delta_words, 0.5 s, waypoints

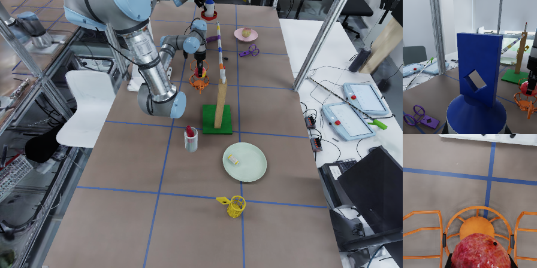R 7 892 1108, 1 100 0, -2 0 100, 70. L 72 703 1560, 49 38 -78, -85 0 -53, 65. Camera 996, 1 82 57, 100 -2 0

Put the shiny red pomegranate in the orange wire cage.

R left 5 down 66 near 1 tipaway 0 close 40 L right 0 tipleft 1 close 40
